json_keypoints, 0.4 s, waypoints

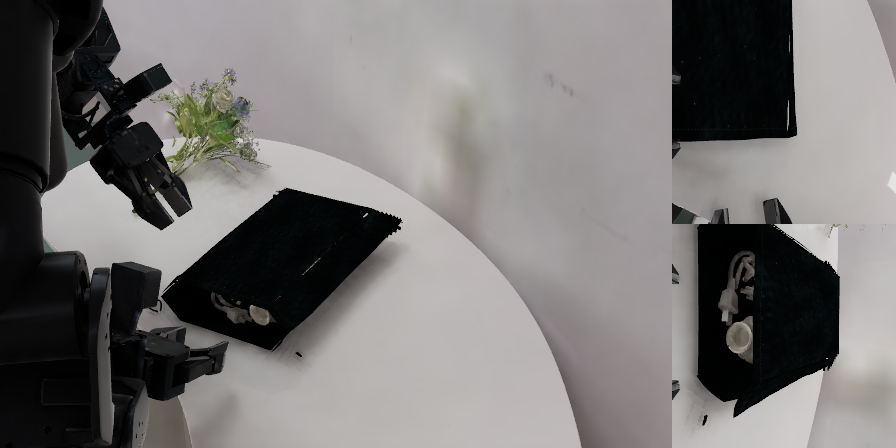R 161 -115 55, 75 56 -34, 60 -80 0, 59. L 179 52 159, 41 -51 -76, -79 -62 -1, 35. Camera -63 -1020 736, 36 80 -48, 91 -41 0
{"right": {"points": [70.2, -182.3, 95.6, 136.8, -83.0, 54.8, 184.3, -146.2, 54.9]}, "left": {"points": [129.3, 112.9, 249.9, 157.1, 34.8, 159.0, 200.2, 68.6, 159.6]}}

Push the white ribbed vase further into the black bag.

{"done": true}
